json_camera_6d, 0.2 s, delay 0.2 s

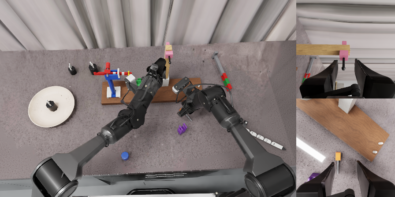R 165 15 836, -10 9 99, 76 -64 14, 40. L 51 -115 725, 46 -80 40, -1 -45 -89, 32. Camera 852, 0 -45 -89
{"right": {"position": [0.165, 0.015, 0.836], "rotation": [-0.643, -0.766, 0.003, 0.759, -0.637, 0.137], "gripper": 0.040}, "left": {"position": [0.051, -0.115, 0.725], "rotation": [-0.890, -0.401, 0.215, -0.012, -0.452, -0.892], "gripper": 0.032}}

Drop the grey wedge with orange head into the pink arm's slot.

{"right": {"position": [0.159, 0.032, 0.856], "rotation": [-0.611, -0.785, 0.101, 0.784, -0.583, 0.211], "gripper": 0.039}, "left": {"position": [0.052, -0.114, 0.728], "rotation": [-0.888, -0.406, 0.217, -0.007, -0.458, -0.889], "gripper": 0.033}}
